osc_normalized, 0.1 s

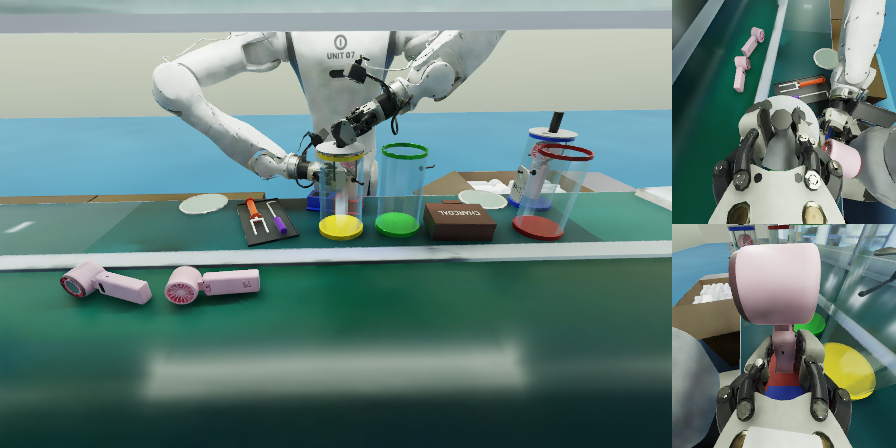R 197 18 109, 25 96 -9, 97 -25 0, 30. L 317 -6 266, 16 -88 -45, -98 -18 1, 24. Camera 1059 6 441, -87 -2 -50, -2 100 -1

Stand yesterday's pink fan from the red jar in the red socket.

[0.000, -0.001, -0.007, 0.000, 0.000, 0.000, 0.99, -0.001, 0.001, -0.002, 0.000, 0.000, 0.000, 1.00]
